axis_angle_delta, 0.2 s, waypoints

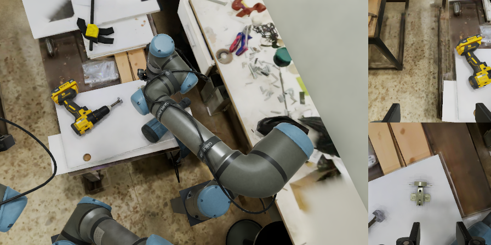R 542 -203 214, 10 -2 -99, -35 -94 -2, 46. L 372 336 439, 49 1 -87, 2 -100 -1, 88. Camera 79 9 1216, 24 -26 -94, -33 -93 18

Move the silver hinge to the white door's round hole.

right position: 2.7 2.3 -5.4; rotation: 0.19 0.78 -0.59 5.8; gripper: 4.6
